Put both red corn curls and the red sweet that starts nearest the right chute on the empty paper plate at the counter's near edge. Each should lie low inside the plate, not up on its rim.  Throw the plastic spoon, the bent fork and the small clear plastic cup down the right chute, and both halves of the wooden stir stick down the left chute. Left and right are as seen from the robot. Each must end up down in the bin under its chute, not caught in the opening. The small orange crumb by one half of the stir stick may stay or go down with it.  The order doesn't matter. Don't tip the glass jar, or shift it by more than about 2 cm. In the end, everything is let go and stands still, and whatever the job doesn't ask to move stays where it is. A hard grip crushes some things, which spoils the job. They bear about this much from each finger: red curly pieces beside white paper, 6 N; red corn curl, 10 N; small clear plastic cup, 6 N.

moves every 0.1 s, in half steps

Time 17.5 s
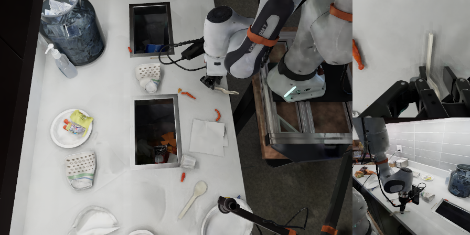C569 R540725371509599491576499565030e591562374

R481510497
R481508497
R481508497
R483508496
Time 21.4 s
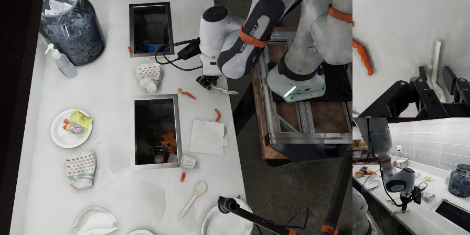C569 R536726371508599489576501565031e589563374

R486428522502504501500
R468398541503510502500
R451404561503514502500
R440422573503514502500
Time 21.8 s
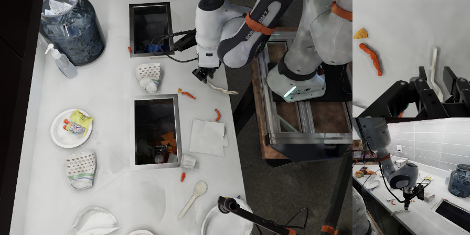C569 R531717376507599490577501563031e596561377

R439446580504514501500
R438470581506512499500
R438482581507512497500
R434492583508510495500
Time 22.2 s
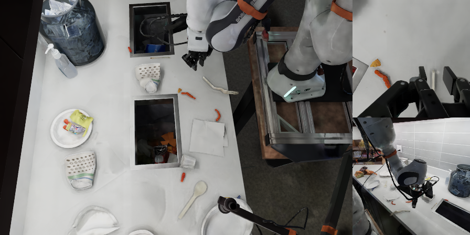C569 R521712386503600490581504559031e596561378

R454496563506508494500
R453498565506506494500
R448498569506506494500
R440496578506506494500
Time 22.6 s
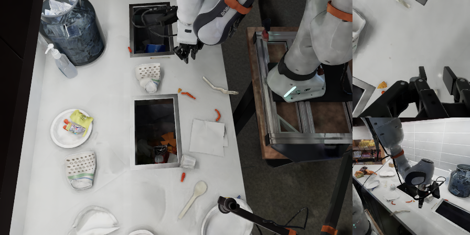C569 R513712394502600492583503555031e590563380

R453496565504506493500
R453498569504504493500
R449500572504504493500
R441498581505506496500
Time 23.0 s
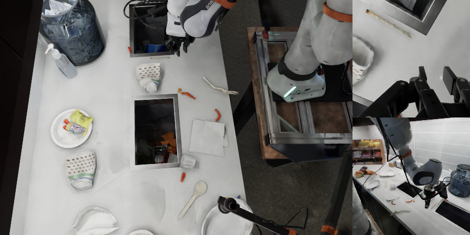C569 R505713402501600493585502552031e583565381

R456498564505504496500
R452500567503504495500
R449502567503506495500
R438500577503506495500
